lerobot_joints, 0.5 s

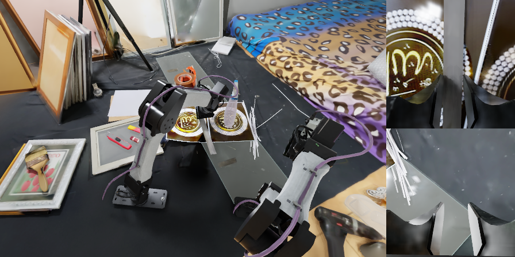R joints -37 42 34 -40 -10 -10, 185 -339 129, 64 -26 -72, -38 -93 0, 33. L joints -35 122 86 -30 -34 -44, 424 24 35, 60 25 -76, 32 -95 -7, 27. Camera -194 10 722, 61 6 -79, 10 -100 0
{"right_j1.pos": -36.5, "right_j2.pos": 41.7, "right_j3.pos": 34.4, "right_j4.pos": -39.6, "right_j5.pos": -10.0, "right_j6.pos": -10.5, "right_grip.pos": 38, "left_j1.pos": -34.8, "left_j2.pos": 121.7, "left_j3.pos": 86.5, "left_j4.pos": -30.1, "left_j5.pos": -33.6, "left_j6.pos": -44.4, "left_grip.pos": 31}

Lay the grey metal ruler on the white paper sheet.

{"right_j1.pos": -36.5, "right_j2.pos": 41.7, "right_j3.pos": 34.4, "right_j4.pos": -39.6, "right_j5.pos": -10.0, "right_j6.pos": -10.5, "right_grip.pos": 38, "left_j1.pos": -32.9, "left_j2.pos": 105.5, "left_j3.pos": 82.4, "left_j4.pos": -36.3, "left_j5.pos": -33.5, "left_j6.pos": -41.7, "left_grip.pos": 0}
